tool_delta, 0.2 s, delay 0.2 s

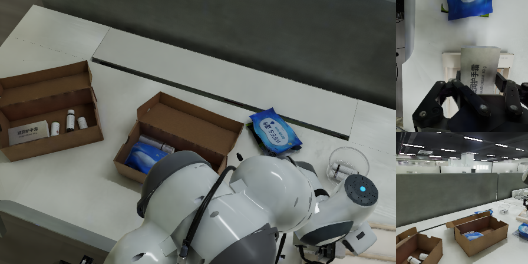R 319 1156 343, -1 100 0, 18 1 98, 62. Camera 1253, 0 86 50, 100 0 0

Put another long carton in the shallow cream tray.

R439485522499499498461
